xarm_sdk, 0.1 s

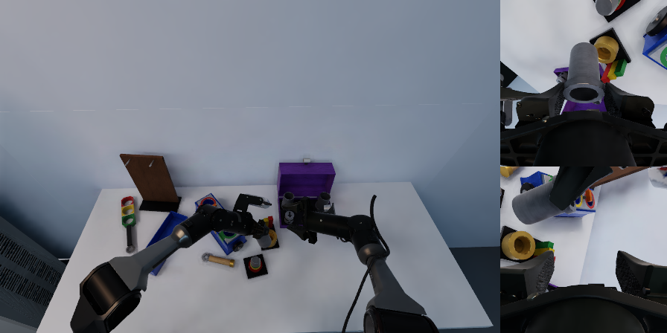R 348 -186 225, 50 70 -51, 53 21 82, 65. L 333 -90 184, 26 -57 -78, 50 77 -40, 52. Camera -60 -53 916, 67 -2 -74, -3 -100 0
right.set_servo_cartesian([347.5, -185.9, 225.0, 121.9, -15.5, 135.0])
right.set_gripper_position(556)
left.set_servo_cartesian([332.8, -90.3, 183.6, -153.0, 29.0, 160.5])
left.set_gripper_position(441)

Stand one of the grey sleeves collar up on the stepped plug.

right.set_servo_cartesian([347.6, -185.3, 223.6, 122.3, -14.9, 134.9])
right.set_gripper_position(558)
left.set_servo_cartesian([297.1, -87.4, 168.4, -170.6, 33.7, 138.3])
left.set_gripper_position(324)
